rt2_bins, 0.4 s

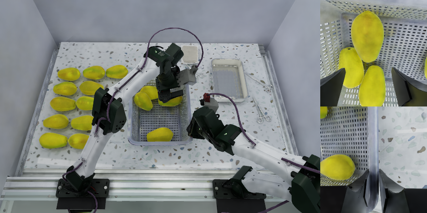R 222 -120 96, 65 26 -71, 2 -94 -33, 14. L 379 -15 117, 8 -29 -95, -99 -12 -5, 77. Camera -159 7 962, 49 0 -87, 1 -100 0

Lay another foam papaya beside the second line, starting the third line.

0 128 128 128 128 128 128 255 131 123 125 127 128 129 26
